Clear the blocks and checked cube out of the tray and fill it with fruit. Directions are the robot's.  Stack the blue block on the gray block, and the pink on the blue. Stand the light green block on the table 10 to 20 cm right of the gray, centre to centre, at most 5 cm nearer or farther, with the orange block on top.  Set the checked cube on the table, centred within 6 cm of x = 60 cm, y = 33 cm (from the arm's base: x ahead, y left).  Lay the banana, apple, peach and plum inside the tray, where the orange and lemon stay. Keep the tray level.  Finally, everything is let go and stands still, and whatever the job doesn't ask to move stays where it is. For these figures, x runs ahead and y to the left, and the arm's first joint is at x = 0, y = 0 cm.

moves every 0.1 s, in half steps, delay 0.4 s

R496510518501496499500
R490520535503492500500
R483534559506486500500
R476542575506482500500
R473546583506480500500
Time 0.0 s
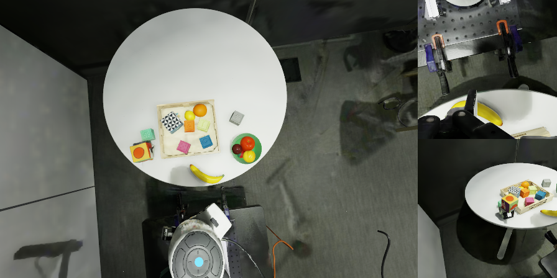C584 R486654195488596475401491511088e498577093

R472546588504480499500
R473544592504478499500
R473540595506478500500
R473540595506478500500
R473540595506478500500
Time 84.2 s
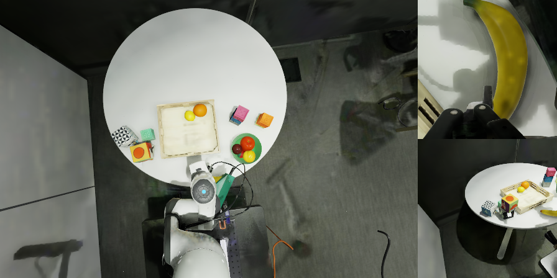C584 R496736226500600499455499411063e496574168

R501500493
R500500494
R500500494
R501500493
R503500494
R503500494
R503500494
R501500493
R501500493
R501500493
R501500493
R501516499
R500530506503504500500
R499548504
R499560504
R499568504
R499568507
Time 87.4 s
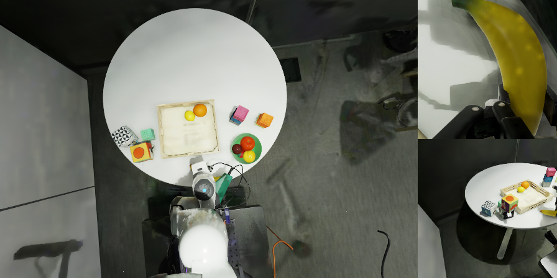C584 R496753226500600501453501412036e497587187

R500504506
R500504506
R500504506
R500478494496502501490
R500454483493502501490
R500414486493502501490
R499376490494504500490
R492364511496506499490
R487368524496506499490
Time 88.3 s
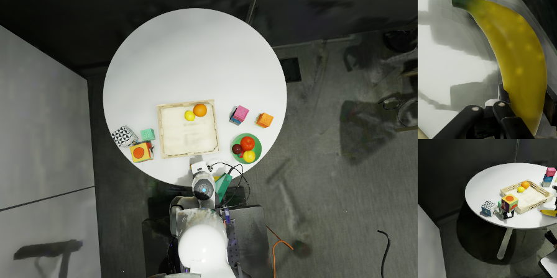C584 R496753226500600501453501412036e496586186

R479398541499508499490
R473426555497508500490
R469456568497510500490
R465474575496508501490
R470486552496506501490
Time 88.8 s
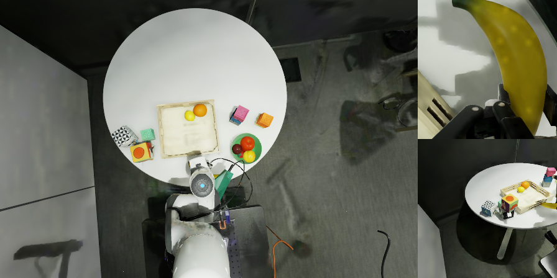C584 R494737231500600500451500413036e496577174

R469498557496506501490
R469506562496506501490
R475506548494504500490
R473510555494504500490
R473512561493506499490
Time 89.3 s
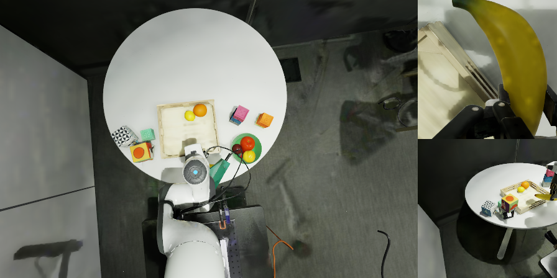C584 R490730244500600502447502415036e495576171

R470518572493506499490
R469522579493506499490
R469532579493506499490
R470538578493506499490
R479530555493504499490
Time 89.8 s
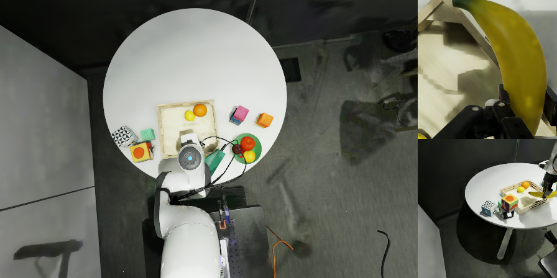C584 R485731255500600503444502417036e494580178

R484534544493504499490
R489534534494504500490
R490532530494504500490
R490524524496504499490
R493522518
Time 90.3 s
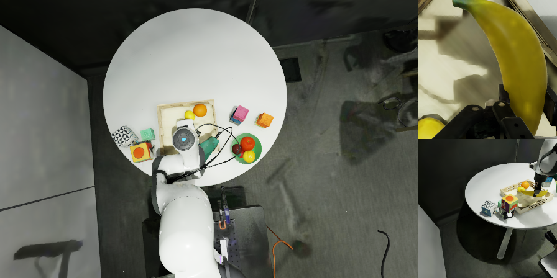C584 R480737269500600503441502419036e492588188

R494518511
R496516507
R496514504
R497514506
R496514507
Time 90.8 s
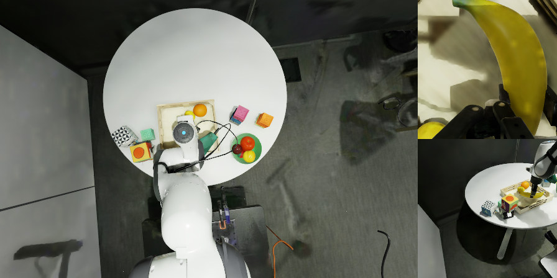C584 R479744273499600502439501420035e492594194

R496514507
R496508507
R496502507
R494496506
R494494506
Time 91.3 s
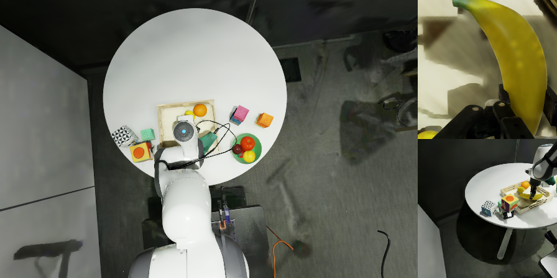C584 R479748274500600500439500421035e491596197

R496492504
R496492504
R497492503
R497492503
R497494503
R497494503
R497494503
R497492503
R496492504
R496494501
R496494501
R497494500
R499494501
R499494501
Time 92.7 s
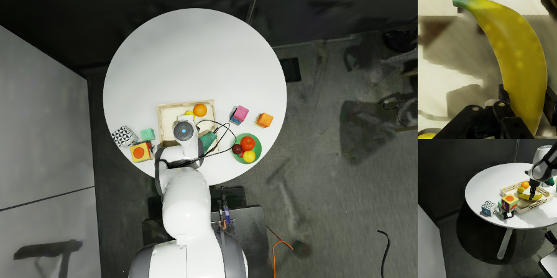C584 R479749274500600501439500420035e491598198

R499494501
R497494500
R497494500
R497494500
R497494500
R500494500
R500494500
R500496497
R500496497
R500496497
R500504503
R499512507
R499520507
R499526504
R500526503
R500522503
R499516504503500500524
R499508504503500500524
R500506503501500501524
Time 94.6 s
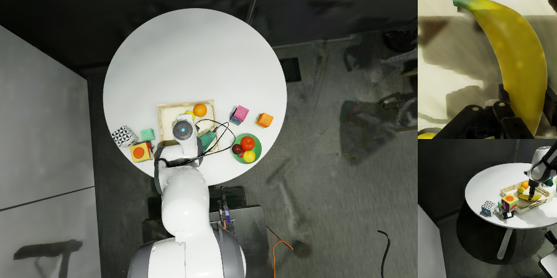C584 R478751275500600500439500420035e490599199

R500506500500500500517
R500504500500500500509
R501504501
R500504503
R499504501
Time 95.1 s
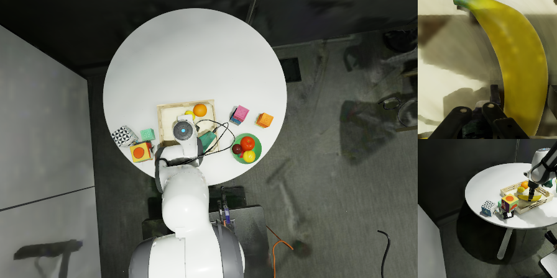C584 R478752276500600501439501420055e490600200

R500504500
R500504500
R500506500
R500504500
R503478483496496499500
R506452466492494500500
R524420462492484500500
R541392456492474500500
R559388452493470501500
R572394448493468501500
R576412443493468501500
R574428443494470503500
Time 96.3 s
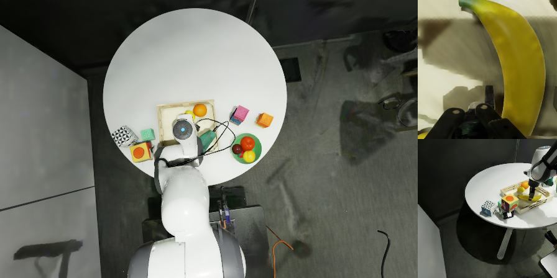C584 R479748275501600500442501418060e491598198

R572440445494470503500
R571444446494470503500
R571448446494470503500
R571450449494470503500
R571454449493470504500
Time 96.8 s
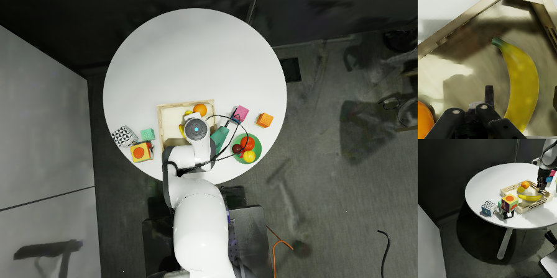C584 R493733272501600500457500410060e498587188

R571456449494472506500
R572462453497472506500
R572468459497472506500
R571474463497472506500
R569478465499472507500
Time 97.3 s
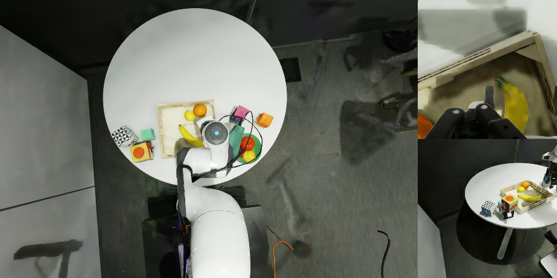C584 R508726268502600499472500404060e503582181

R569484467500472506500
R569488470500474506500
R544490476500480506500
R534502480500482506500
R525510483500482506500
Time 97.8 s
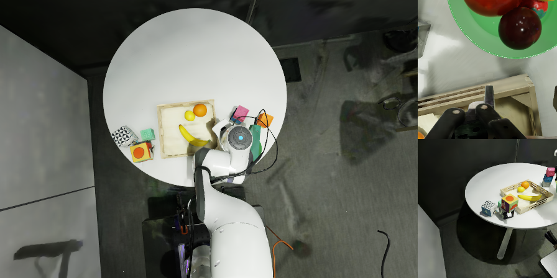C584 R524722265502600500487500401060e508580178

R523518486500482506500
R517518489500486506500
R508524494500490506500
R503526500500494506500
R499526504501494504500
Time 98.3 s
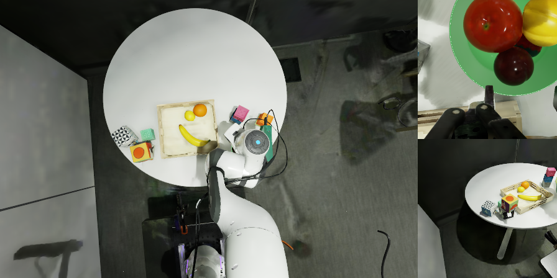C584 R536722262503600500500500400060e512581176

R499526507501496504500
R501524507501496504500
R501524507501496504500
R501524507503496503500
R503518506503496503500
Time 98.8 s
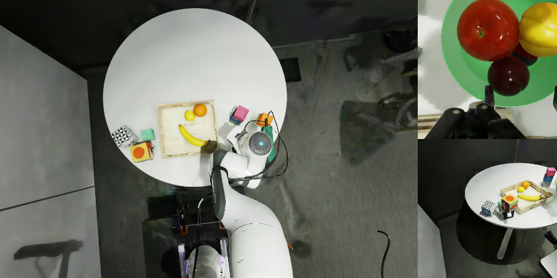C584 R538726261502600499503499400060e514582178

R503512506
R504506504
R504502504
R504502501
R504502501
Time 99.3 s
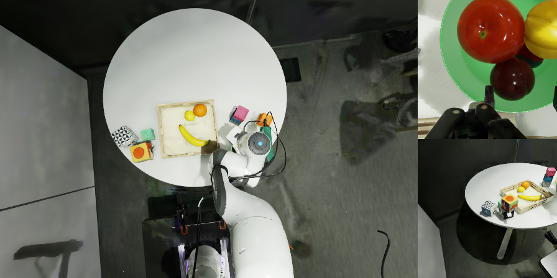C584 R538730261501600499503499400060e515584180

R503502500
hold
hold
hold
hold
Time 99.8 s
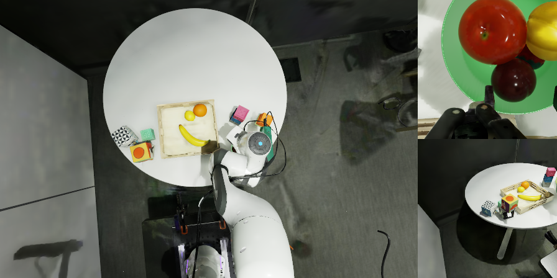C584 R538730261501600500504500400060e515584180

hold
R499502501
R496502501
R494502503
R494500503
R494500503
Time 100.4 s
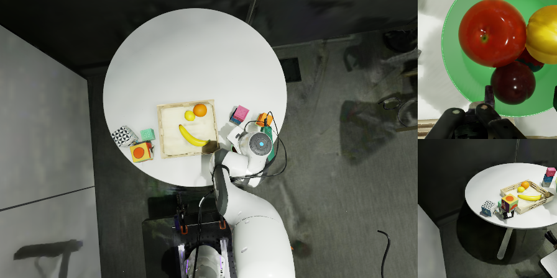C584 R539730261501600500505500400060e516584180

R494500503
R496500501
R496500501
R496500501
hold
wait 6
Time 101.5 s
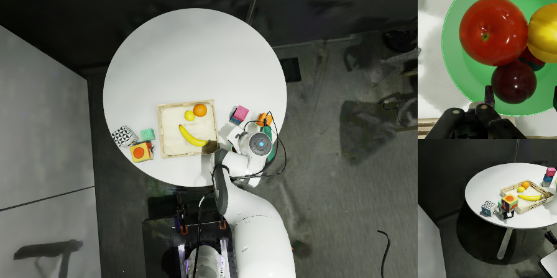C584 R538730261500600500506500400060e516584180

R501508501
R501516504
R501516504
R503518503
R503518503
R504520501
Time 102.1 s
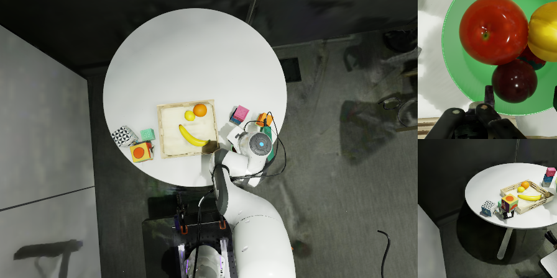C584 R538731262500600500505500400060e516584180

R504516501
R504516501
R506516500
R506510500
R506506500
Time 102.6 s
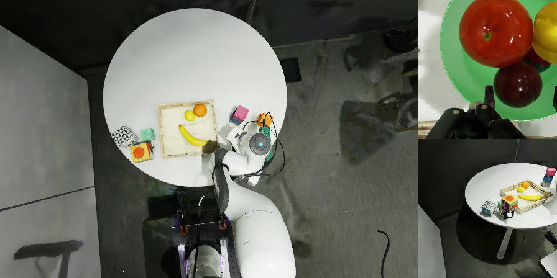C584 R538734262499600500505500400060e517586182

R507502499
R507502499
R507500499
R507500499
R507500499
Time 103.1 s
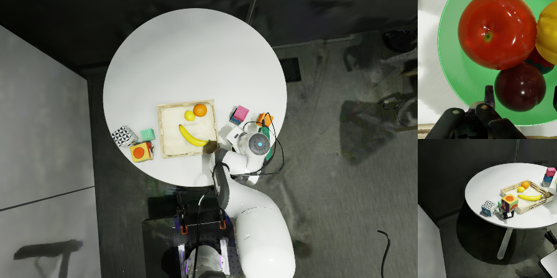C584 R537736262499600501505501400060e518587183

R507502499
R506502497
R506502497
R506500497
R506500497
R506500497
R507500499
R507500499
R504500499
R504500499
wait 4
R503512503
R500524506
R500536506
R499542504
R499536504
R499528504
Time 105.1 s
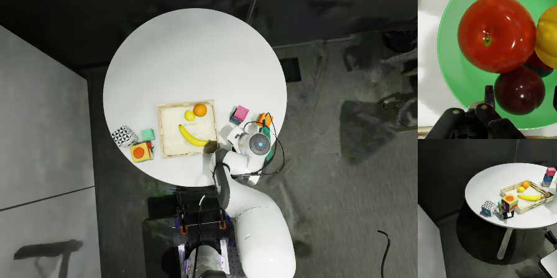C584 R538736262499600501505501400060e518588184

R500516506
R500510506
R499504504501502499460
R499502504501502499460
R499502501500502497460
